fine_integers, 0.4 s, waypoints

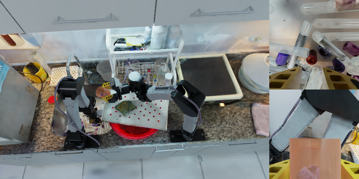R 195 145 235, -17 99 0, 98 17 9, 50. L 200 265 -170, 2 -16 -99, -99 -16 1, 24. Camera -197 -5 967, 48 -1 -88, -6 -100 -2
19504,14493,23519,-10352,-13478,-11504,4992,20017,26536,-17006,23091,-19579,1767,2365

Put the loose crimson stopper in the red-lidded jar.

19505,14493,23517,-10355,-13478,-11503,2958,20203,26372,-18230,23100,-19560,1733,2242
